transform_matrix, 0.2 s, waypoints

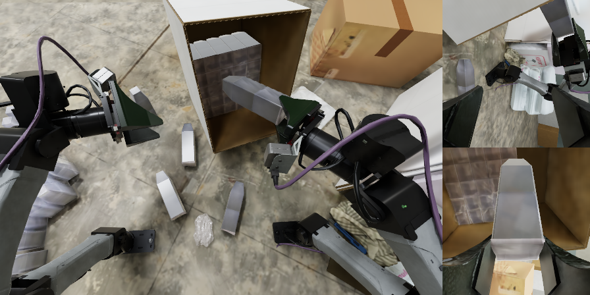R 279 -161 378, 72 66 -22, 30 -1 95, 49. L 263 130 347, 34 -89 -31, -11 -36 93, 87. Camera 54 -6 728, 37 -4 -93, -5 -100 3
right matrix: -0.625 0.302 0.720 0.279 0.752 -0.011 0.659 -0.161 0.207 0.953 -0.220 0.378; gripper: 0.049
left matrix: 0.936 -0.105 0.337 0.263 0.280 -0.360 -0.890 0.130 0.215 0.927 -0.307 0.347; gripper: 0.087

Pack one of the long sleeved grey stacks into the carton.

right matrix: -0.546 0.204 0.813 0.306 0.828 -0.018 0.561 -0.172 0.129 0.979 -0.159 0.399; gripper: 0.007
left matrix: 0.928 -0.185 0.323 0.276 0.208 -0.462 -0.862 0.156 0.309 0.867 -0.390 0.320
